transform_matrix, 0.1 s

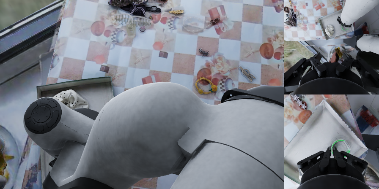R 235 126 31, -1 0 -100, -88 48 1, 6. L 336 300 328, 3 1 -100, -100 4 -3, 85. Camera 86 -73 952, 34 5 -94, 14 -99 0
right matrix: -0.479 -0.878 -0.013 0.235 -0.878 0.479 0.002 0.126 0.005 0.013 -1.000 0.031; gripper: 0.006
left matrix: -0.036 -0.999 0.026 0.336 -0.999 0.037 0.014 0.300 -0.015 -0.025 -1.000 0.328; gripper: 0.085

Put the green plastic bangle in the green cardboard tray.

right matrix: -0.476 -0.879 -0.005 0.235 -0.879 0.476 0.000 0.125 0.002 0.004 -1.000 0.033; gripper: 0.024
